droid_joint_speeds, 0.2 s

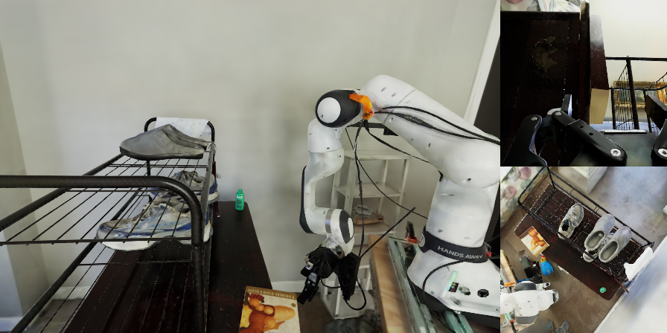R joints -22 58 -6 -135 83 88 -104, 328 114 18, 32 95 -2, -1 2 100, 88. Camera 288 682 510, 33 -90 -27, -93 -36 5

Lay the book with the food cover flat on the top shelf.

[-0.06, 0.02, 0.04, 0.02, -0.03, 0.02, 0.01, 0.00]
